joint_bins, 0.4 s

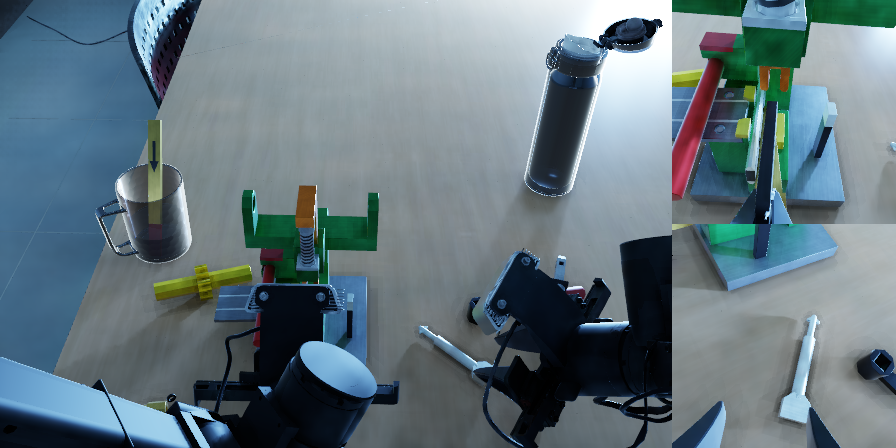R joints 5 87 45 -4 -33 -43, 363 -175 75, 50 59 -64, 83 -53 16, 39. L joints -56 111 58 20 -49 -26, 363 7 75, 92 0 -39, 0 -100 1, 6. Camera -58 -41 600, 75 3 -65, 5 -100 0

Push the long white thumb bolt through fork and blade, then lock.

122 133 130 123 132 142 119 127 129 128 128 126 128 0
